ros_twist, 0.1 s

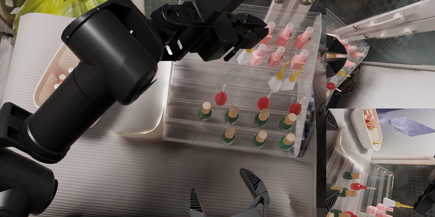R 335 -68 147, 88 42 -23, 43 -90 0, 94. L 572 -127 287, 37 -76 -54, -90 -43 -1, 6. Camera 150 18 1026, 33 2 -94, 7 -100 0

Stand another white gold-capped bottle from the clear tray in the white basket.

right_twist: {linear: {x: 0.000, y: 0.000, z: 0.000}, angular: {x: 0.00, y: 0.00, z: 0.00}}
right_gripper: {position: 0.094}
left_twist: {linear: {x: 0.010, y: 0.247, z: -0.005}, angular: {x: 0.00, y: -0.05, z: 0.18}}
left_gripper: {position: 0.000}
